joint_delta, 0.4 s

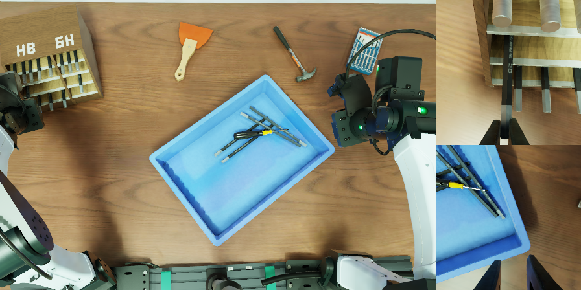R joints -4 78 70 -62 -8 -19, 298 -256 197, 31 12 -94, 26 -97 -4, 17. L joints 28 100 60 -16 11 12, 385 433 89, 55 12 -83, 24 -97 2, 6. Camera 30 30 885, 32 -4 -95, -3 -100 3

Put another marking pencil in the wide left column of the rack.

R474495500494499461500 L481563566495475476494
